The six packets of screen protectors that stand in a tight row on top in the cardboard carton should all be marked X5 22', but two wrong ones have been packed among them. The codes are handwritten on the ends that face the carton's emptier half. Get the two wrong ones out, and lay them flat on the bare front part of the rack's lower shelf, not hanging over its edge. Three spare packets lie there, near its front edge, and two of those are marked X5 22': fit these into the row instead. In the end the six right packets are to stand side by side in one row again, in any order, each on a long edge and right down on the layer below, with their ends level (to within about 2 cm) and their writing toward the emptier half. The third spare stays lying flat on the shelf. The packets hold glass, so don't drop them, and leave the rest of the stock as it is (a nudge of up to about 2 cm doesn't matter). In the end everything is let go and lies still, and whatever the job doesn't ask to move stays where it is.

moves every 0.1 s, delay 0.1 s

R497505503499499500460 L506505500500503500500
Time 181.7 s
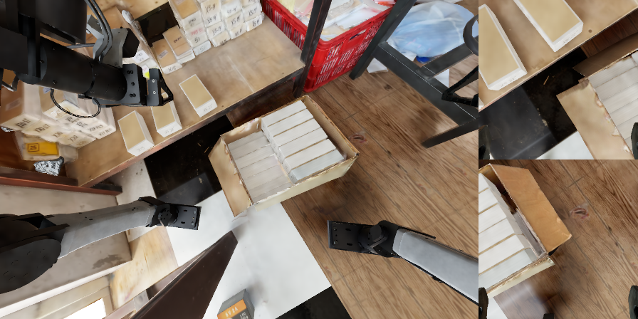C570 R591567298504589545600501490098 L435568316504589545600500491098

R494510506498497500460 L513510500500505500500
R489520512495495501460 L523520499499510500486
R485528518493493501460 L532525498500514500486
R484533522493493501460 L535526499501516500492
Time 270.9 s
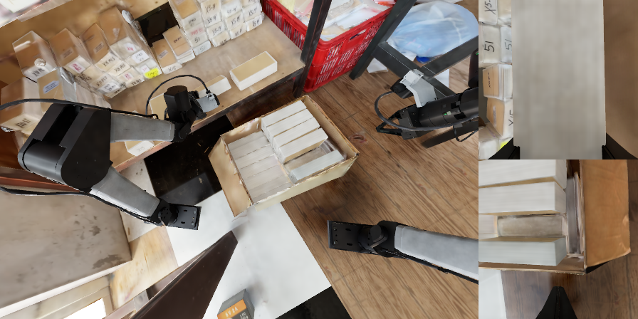C570 R579607304465591523589524539000 L437626364501547588523586454040

L497501501
hold
hold
hold
L500500500499500500540
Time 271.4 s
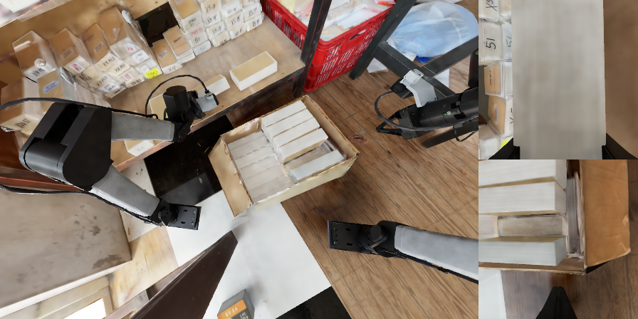C570 R579607304465591523589524539000 L436626365500547588523586455040

L500500500499500500540
L501499498499500500535
L504490501503500499508
R497501501500501500540 L508492493502501499505
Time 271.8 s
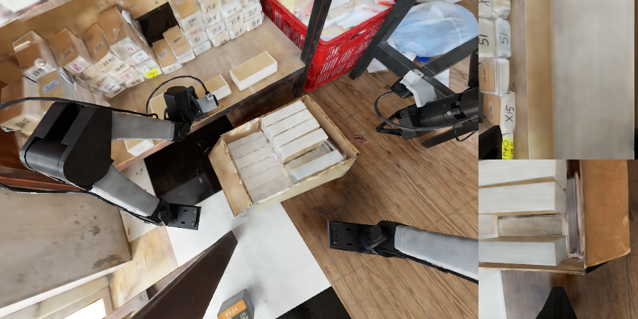C570 R579607304465591523589524539000 L435628364498549587523585453085

R493502502501502500540 L512492486
R483506506502504500540 L516492477
R475509508503507501540 L519492468
R465513510504510501540 L520485468500500496500
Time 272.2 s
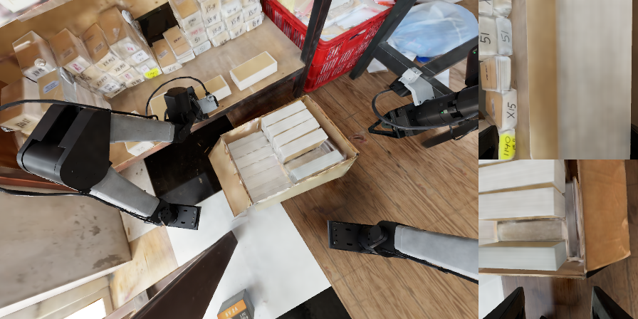C570 R575609306465591524589525537066 L436627360497549587522586453086

R462512512506513501532 L517478472500498494500
R473506512506512500516 L512478481500497494500
R479504514507513499506 L505466488501494491500
R481505515507514499500 L501458492499491489500
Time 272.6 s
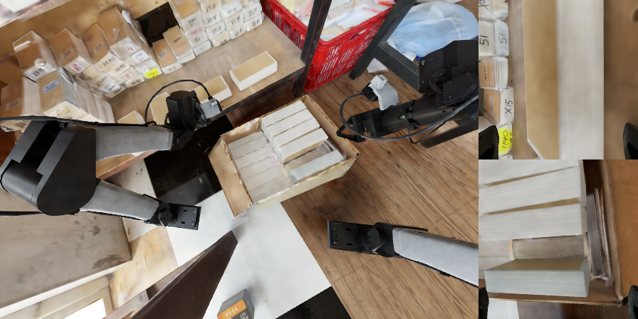C570 R563612309464589529591527531097 L439624353496553585525583450086

R478507514507514498500 L501445496499490487500
R472507513507514500500 L500435501500487484500
R472505515509515501500 L497438499498486483500
R478503513509514501500 L495455495496488485500
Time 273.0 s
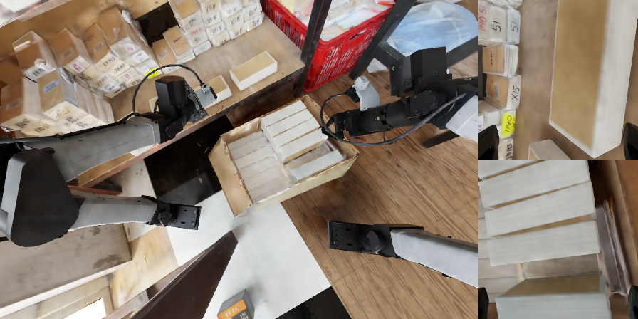C570 R553616312466588534593528524097 L438608354493556583539578451086

R475499510509515504500 L490473492494486484512
R472496508510516506500 L483485491492484482512
R466494504510515510500 L477489494492481480506
R464492501510515512500 L478489497494481478500
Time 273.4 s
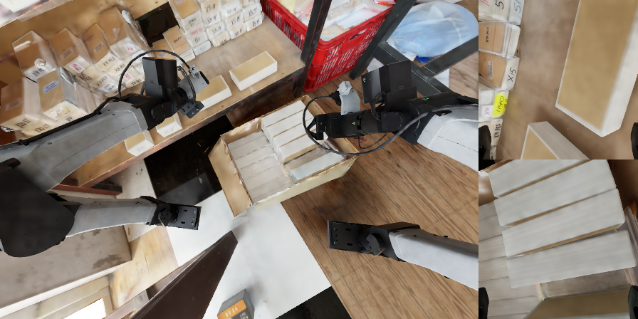C570 R542618312463584540593533516097 L432604353486565574556567451097

R464490501510516514500 L482493498494481477500
R463488501510517515500 L484499498494482476500
R462488502510517516500 L486502499493482475500
R463487503511517517500 L486503499493483475500
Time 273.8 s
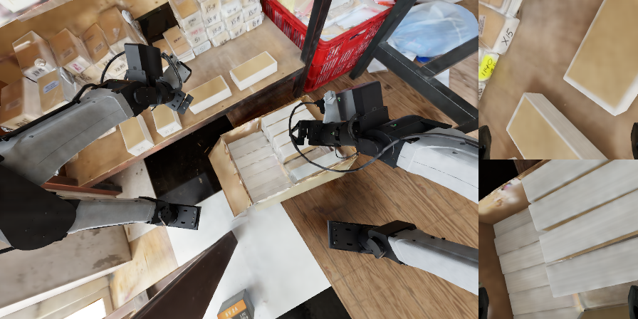C570 R528619309457578546589544508097 L422604352482574565576552461097

R465485502510517518500 L487501500493483475500
R467483501510517518500 L488500500494483475500
R472479499508516519500 L488500500494483476500
R475478496507514520500 L489501500493483476500
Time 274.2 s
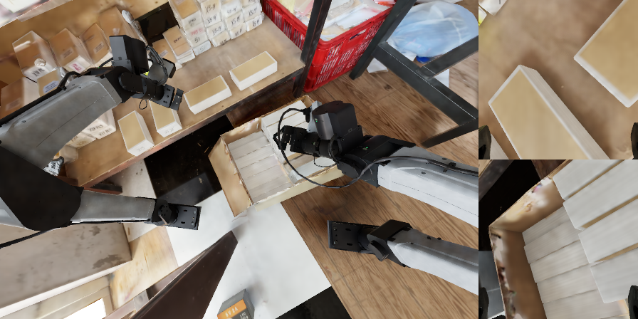C570 R516619306451570551582557501097 L414606352484583554591534475097

R481478493505513521500 L489501500493483476500
R482477489503511521500 L489501500493482476500
R483477487502510522500 L489501499493482475500
R482476486502509522500 L489501500493482475500
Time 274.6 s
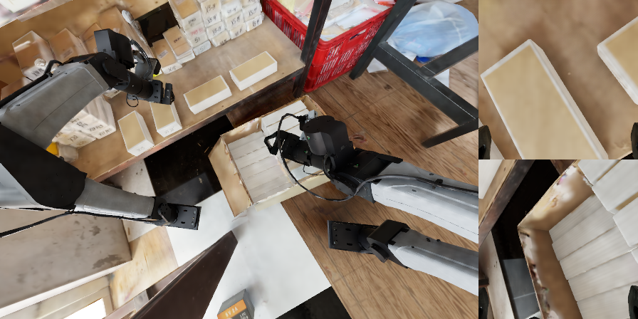C570 R509616300443562553571570494097 L406608352490590543599515492097

R482477484502509522500 L490501500493483476500
R482477484501509522500 L491501499493483476500
R482476485501509523500 L491501499493483476500
R483475486501510524500 L491501499493482476500
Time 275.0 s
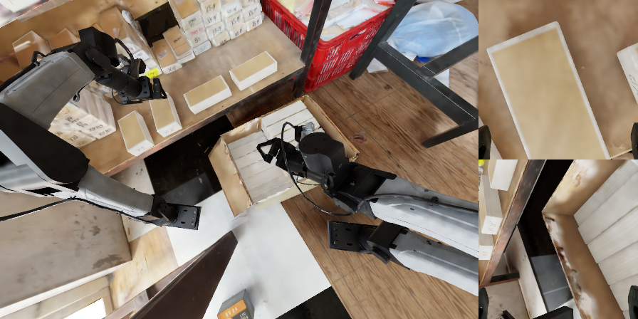C570 R502614293434554552558581489097 L398609352499594533599497512097

R484475486501510524500 L492501499493483476500
R486474488501510523500 L496502499494485478500
R490474494502509519500 L502500499496489482500
R493475497503509518500 L508503500497492485500
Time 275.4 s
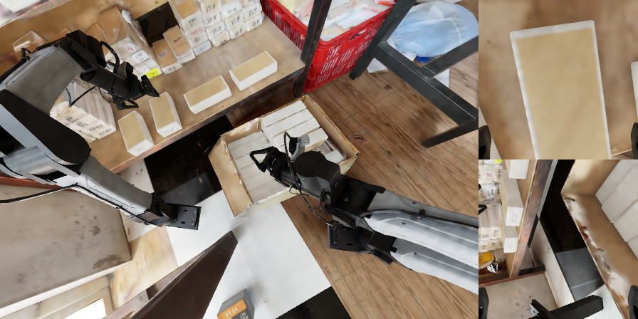C570 R495612286428545552544588483097 L391612352509596526594483531097

R495478498503509516500 L511504501499494487500
R497482496503508514500 L510505503500495488500
R498484498503507512500 L508505503500495490500
R501487501503507509500 L508503503501497492500
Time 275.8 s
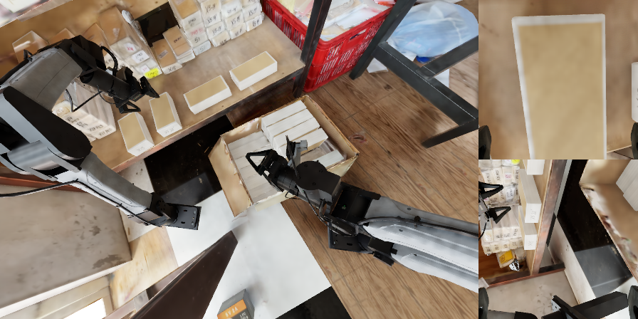C570 R492608284425538554533592482097 L391614352514596524590478537097

R502490501503507508500 L509503503501498492500
R502492500502506507500 L509504504501498492500
R501493499502506507500 L509507503501498492500
R502494500502506506500 L509507503501498493500
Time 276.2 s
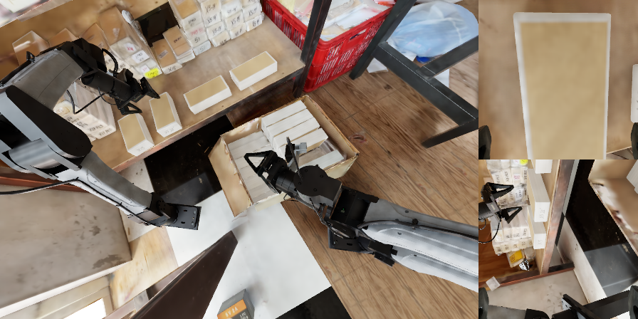C570 R491607283424535555529594481097 L391616352516596523589476539097

R503495501503506505500 L509504503502499494500
R505495503503505505500 L509504503502499494500
R505495503503505504500 L509503503502500494500
R505495503503505504500 L509503503502500495500
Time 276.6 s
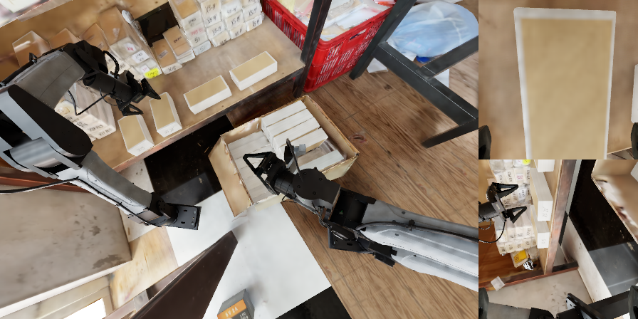C570 R491606282423533555527594480097 L391616352517596522588475540097

R505496503503505503500 L509503503502500495500
R505496503503504503500 L509502503502500495500
R503496503502503502500 L507501503502500496500
R501496502 L505500504502500497500
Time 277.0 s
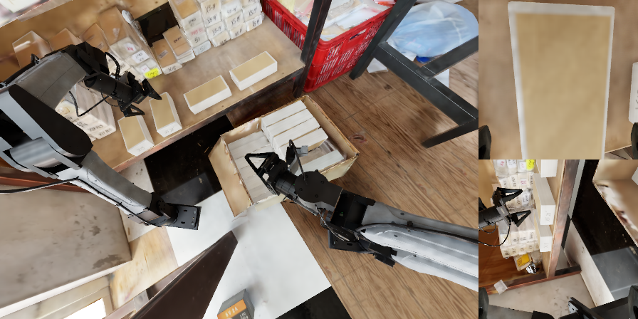C570 R492606283425531559524595481097 L393617352520595523587472541097

R500497501 L503500503
R500498499 L502500502
hold
hold
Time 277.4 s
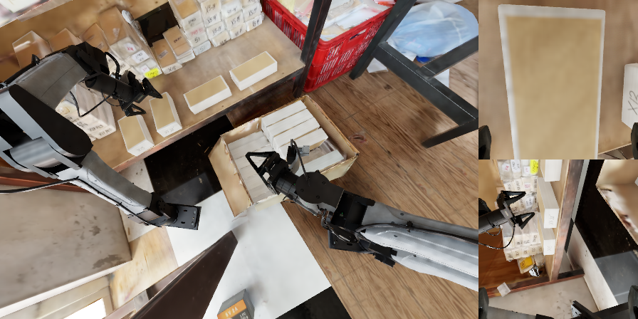C570 R492605283425530560523595482097 L393617353521595524587470540097

hold
L500502499
L500504500
L500510501
L499514502499500500500
L499518502
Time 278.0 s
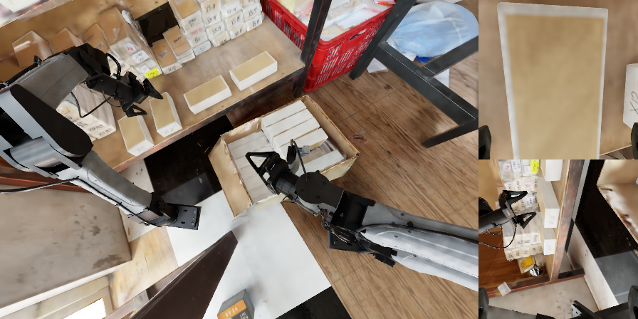C570 R492605283425529560523596482097 L393619352522595523586470541097

L499520502
R500502500 L500519502
R500502500 L500517503
R500502499 L503510506
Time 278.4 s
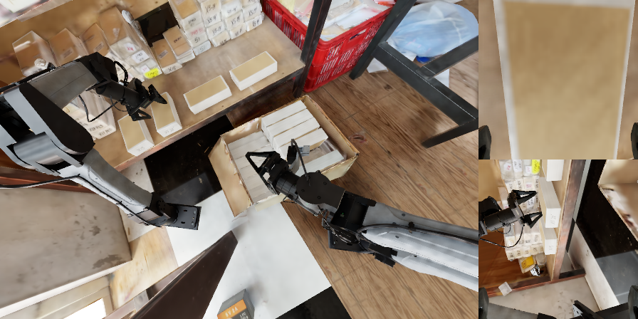C570 R492605283425529560523596482097 L393626352522595522586470541097

L506505508
L509502509501500501500
L512502509500500502500
L511505507497501506500
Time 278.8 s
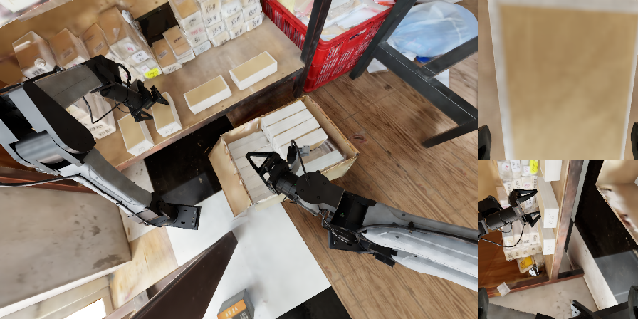C570 R492605283425530560524595481097 L395628353522595523586470542097

L507507505495501510500
L501507503494501514500
L499506504494501516500
L498503505495501515500
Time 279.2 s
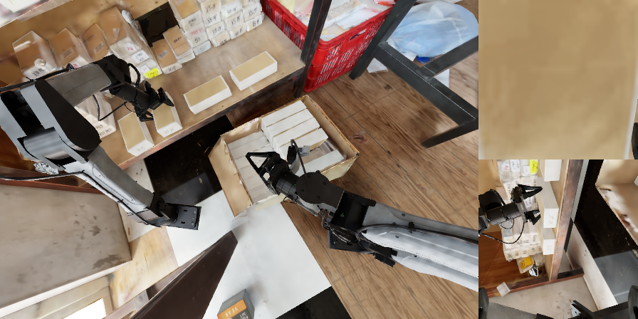C570 R492605283425530560524595481097 L397631353514598517589480542097

L497502505495501515500
L496502504495501516500
L496499503496500513500
L496497502497500511500
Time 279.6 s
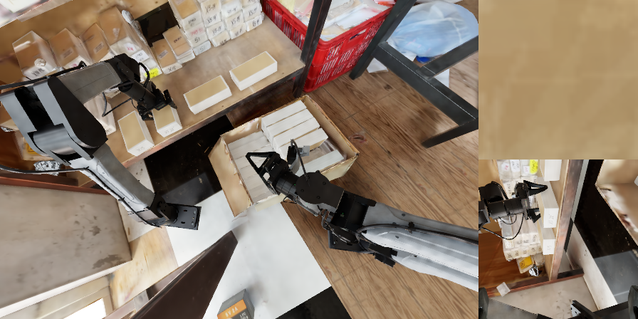C570 R492605283425530559524595481097 L397634354502599512591493541097

L496494502498500507500
L497494502499500506500
L497493502499500505500
L497493502499500505500
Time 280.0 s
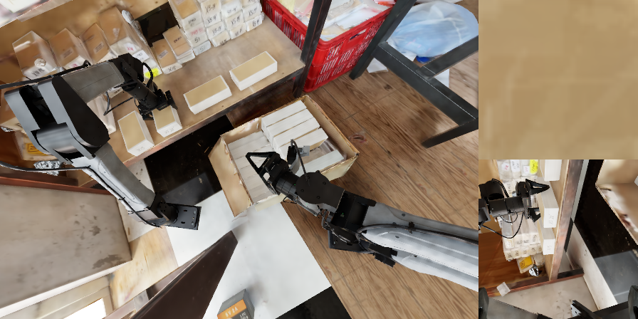C570 R492605283425530559524595481097 L397634354499599512591496542097

L497494502499500504461
L498497500499500503461
L500498500500500501473
L500498500500501500476
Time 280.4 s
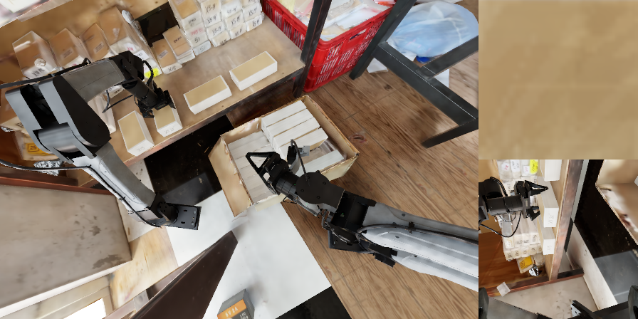C570 R492605283425530559524595481097 L396633354496599511591499542084

L500498500500501500476
L500498500500501500476
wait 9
L501492499
L502485497
L504466492
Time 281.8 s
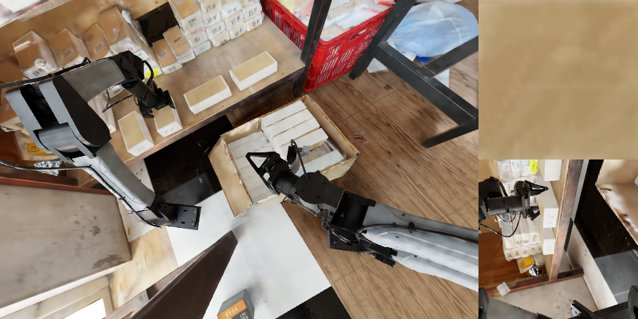C570 R492605283425530559524595481097 L397633353497600509591499542084

L506448489
L512434484503500501490
L517424481506499501490
L525434475507499501490
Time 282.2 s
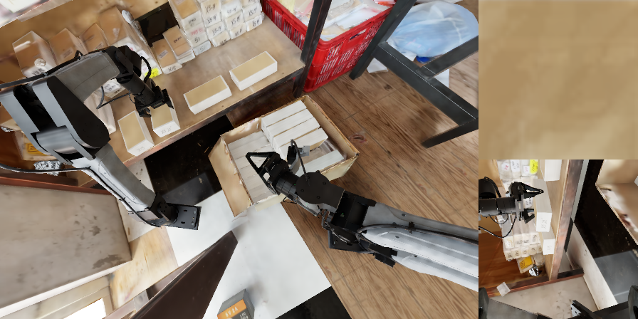C570 R492605283425530559524595481097 L400623349497600506592500540083

L530451471506498501490
L532468468504496500490
L522484473501496500490
L521490474501495500490
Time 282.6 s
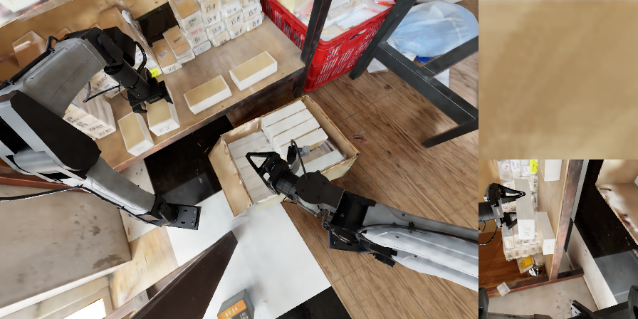C570 R492605283425530559524595481097 L410611341497600508593500537083

L523490475503494500490
L529487472504494501490
L525484479506495500490
L526487481505492499490
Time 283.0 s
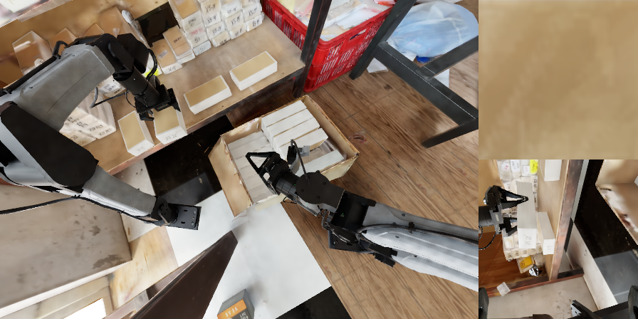C570 R492605283425530559524595481097 L419611333497600506593501537083

L527493479503488498490
L532498476501487498490
L527497480501488498490
L528498481501486497490
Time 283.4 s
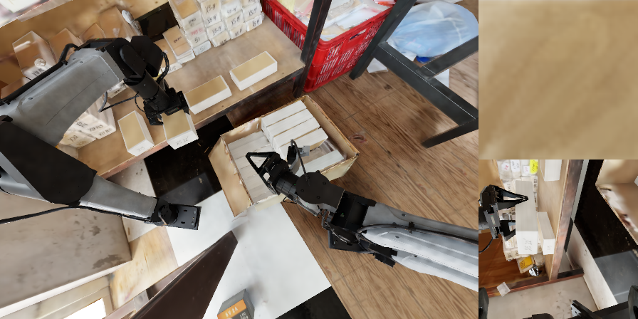C570 R492605283425530559524595481097 L430611328497600504591501541083

L529499481500483496490
L534502478499481495490
L530501481499484495490
L531502480498483494490
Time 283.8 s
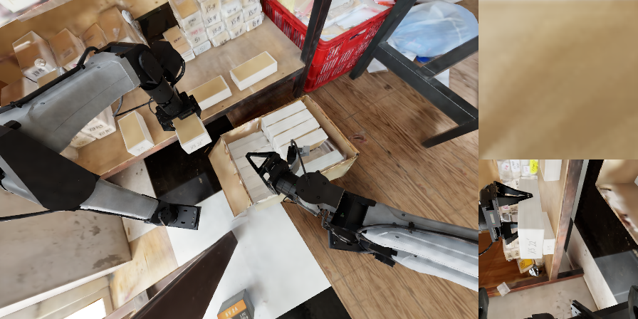C570 R492605283425530559524595481097 L439613323498600502586501550083

L533503480497481493490
L538505477496480493490
L533505479496484493490
L533508479495483493490
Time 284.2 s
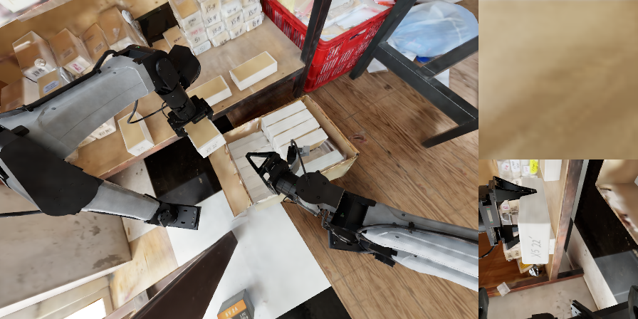C570 R492605283425530559524595481097 L450613318501600500580499560083

L530509481495483493490
L530510483495483494490
L530511485495485494490
L526511488496486494490
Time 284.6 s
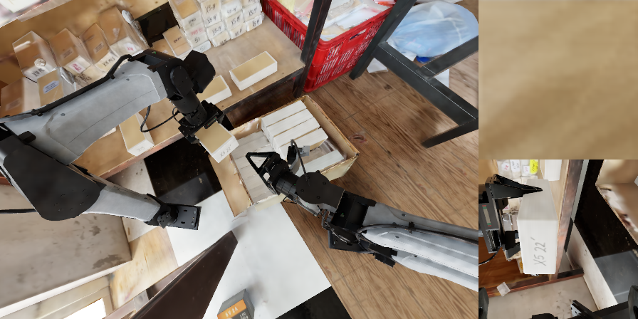C570 R492605283425530559524595481097 L458614313503600497573499568083

L521510491496488494490
L517508492497489494490
L515508493497491495490
L514508493497492495490
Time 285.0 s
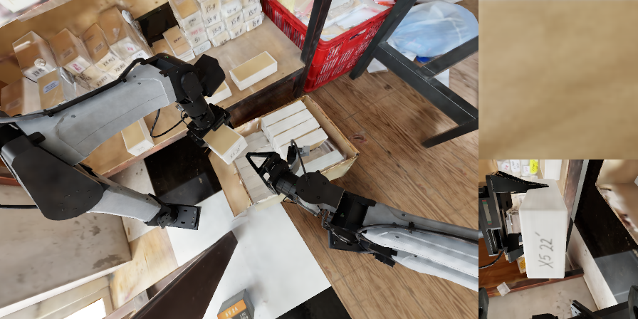C570 R492605283425530559524595481097 L463615312506600496568499574083

L514509492497493495490
L514509492496493495490
L513508492496493495490
L511507494497494496490
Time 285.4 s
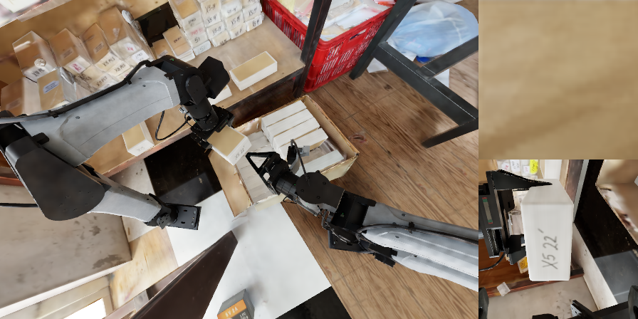C570 R492605283425530559524595481097 L465616310507600495565499576083

L509506495497495496490
L507505496498496496490
L506505497498496496490
L506504497498497496490
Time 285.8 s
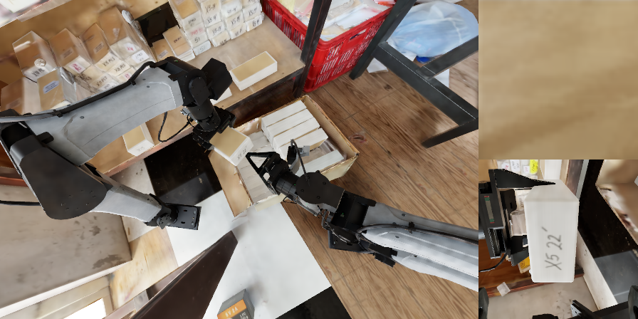C570 R492605283425530559524595481097 L466617310507600495564500577083

L506505496498497496490
L505504496498497496490
L503503497498498497490
L502500499
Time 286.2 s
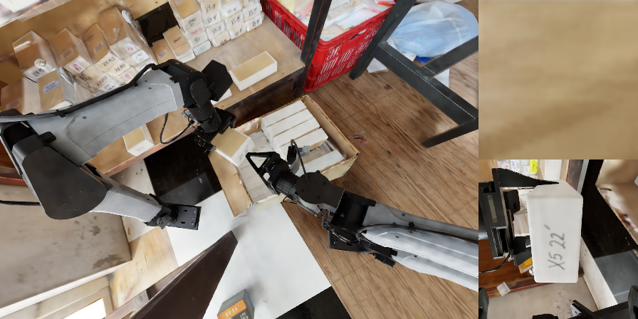C570 R492605283425530559524595481097 L467618309509599493562500578083

hold
hold
hold
hold
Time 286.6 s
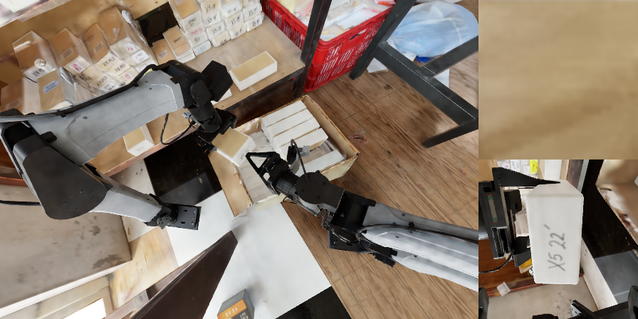C570 R492605283425530559524595481097 L468618309511599493562499579083

hold
R495499503501500501500
R490498506501499502500
R479501513
R471504518
R475503516
R479502515
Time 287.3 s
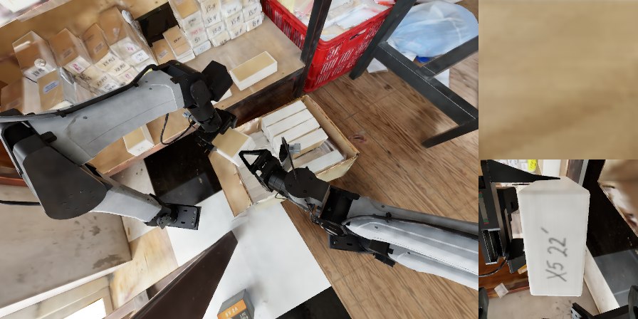C570 R485608286425531558524595481097 L468618309511599493562499579083

R482501515
R481503516
R484504515
R488503513
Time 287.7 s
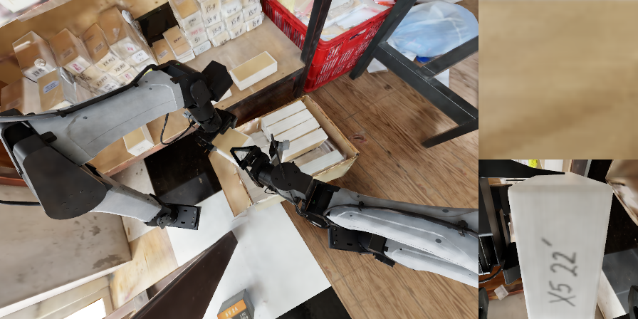C570 R480608289424529558523596482097 L468618309511599493562499579083

R491503511
R492504511
R492505511
R492506511
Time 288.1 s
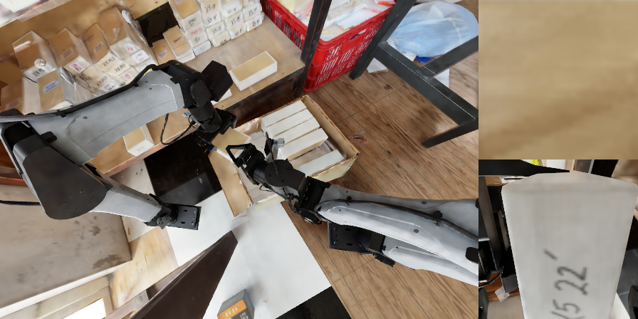C570 R477609291424529558522596482097 L468618309511599493562499579083

R492506511500501499500
R494505510
R496505509
R499508507500501498460
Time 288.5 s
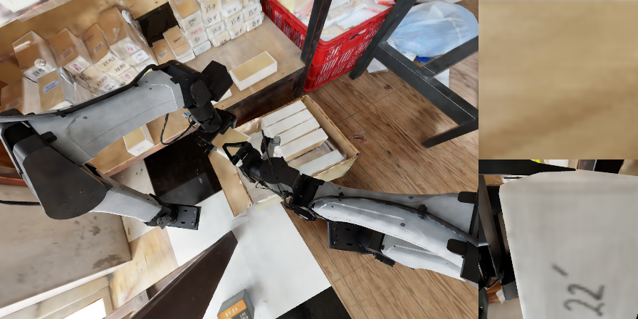C570 R475608292424527558521596483097 L468618309511599493562499579083

R500510506499501498460
R501509506500501498460
R500504506500501500460
R500500506501501501466
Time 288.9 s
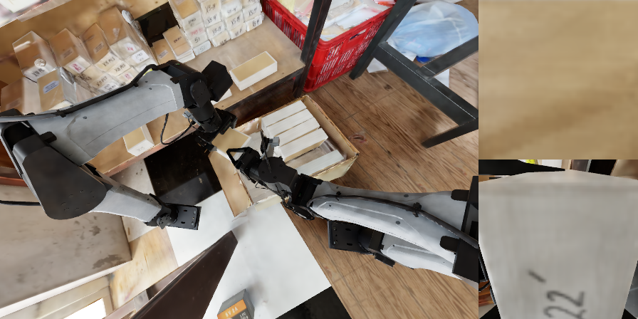C570 R475611292424530558524595481043 L468618309511599493562499579083

R500498506501501501473
R500498505501501501474
R500498504501501501474
R500498504
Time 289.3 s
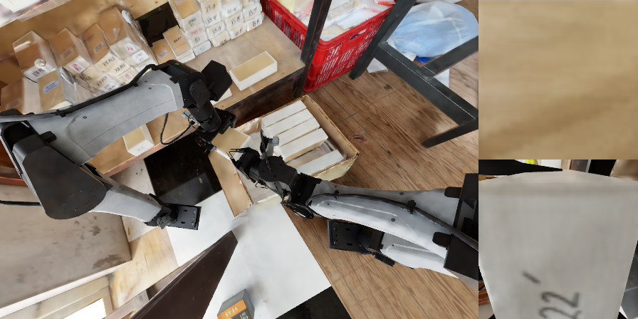C570 R475611292424530557524595481041 L467618309510599493561499579083

R501498504
R501497504 L501499498
R501497503 L501500498
R501498503 L501500498
R501497503 L501500498
R501498503 L501500498
R500498502 L501500498
R500497502 L501500498
R500497502 L501500498
R500498502 L501500498
R500498502 L501500498
R500498502 L501500498
R500498502 L501500498500501500516
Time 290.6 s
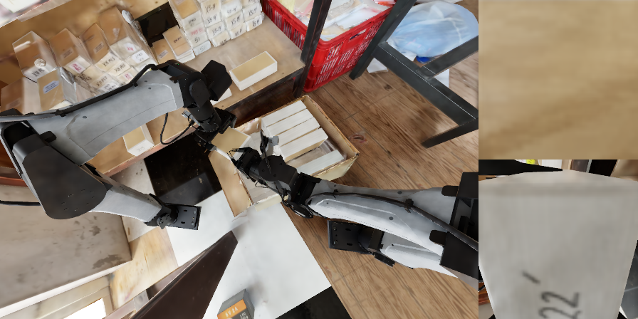C570 R475611293424530557524595482041 L467618309510599494561499579083

R500498502 L501499498500501500516
R500498502 L501500498500500500513
R499491500 L496503501
R497486499503500504490 L494506502500499504500
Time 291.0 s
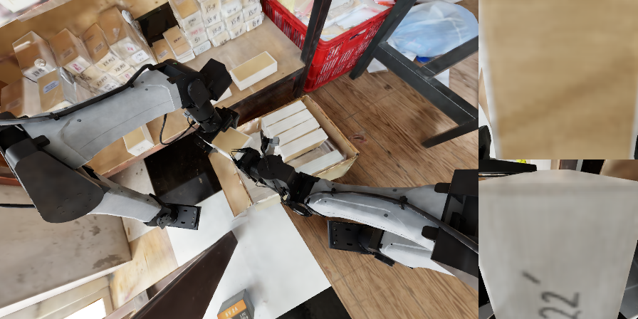C570 R476615293426534557527594479041 L469616308514599494562496578098

R497485499503500504490 L494506502500499504500
R497485500503500504490 L492500503500499504500
R497485500503500504490 L492495503499499503500
R497485499503500504490 L489480505500498503500
R497486500503500504490 L487467505501499504500
R498487500503499504490 L485459498506497505500
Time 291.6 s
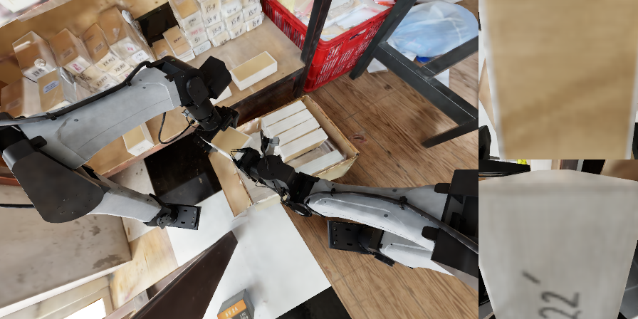C570 R476614294426533559526594479041 L469612309514599493562497578098

R497488498502498504490 L484458491511496505500
R495488496502497504490 L486468491511495505500
R495489496501497504490 L490473490513494505500
R496493496501497503490 L493481491513493506500
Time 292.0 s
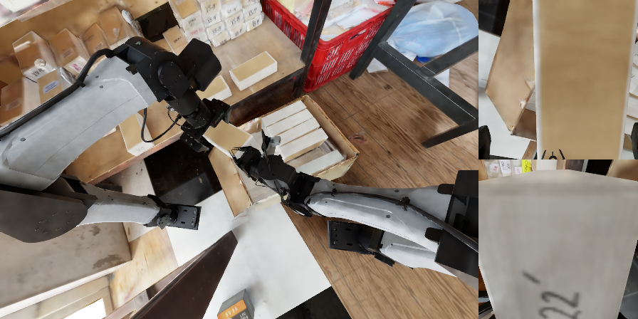C570 R476612295426531560524595481041 L465600305512599502561491579098

R497497497500497501490 L495484492514493506500
R497501496499497500490 L493486493513492505500
R498502496499497499490 L493492499511492505500
R498502496 L493494501510492504500
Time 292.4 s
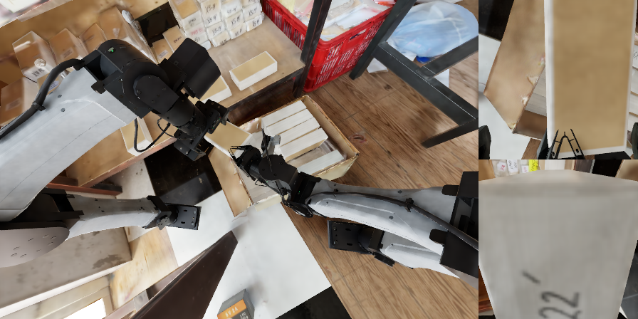C570 R475611294425529560522596482041 L465594299510599512560484579098

R499502498 L495496503509493504500
R500502499 L495495502509494504500
R500503499 L496494503509494503500
R500503499 L496494502509495503500
